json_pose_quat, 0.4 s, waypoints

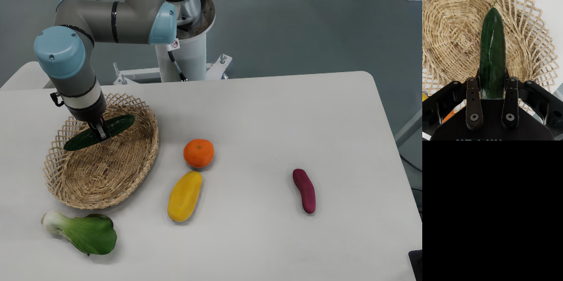R 506 55 85, 0 0 -100, -61 -79 0, 38. Camera 789 446 869, -42 -17 -89, -40 92 2
{"arm": {"position": [0.506, 0.055, 0.085], "rotation": [0.002, 0.947, -0.321, 0.000], "gripper": 0.038}}

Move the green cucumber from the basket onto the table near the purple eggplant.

{"arm": {"position": [0.433, 0.160, 0.124], "rotation": [0.000, 0.989, -0.150, 0.002], "gripper": 0.000}}
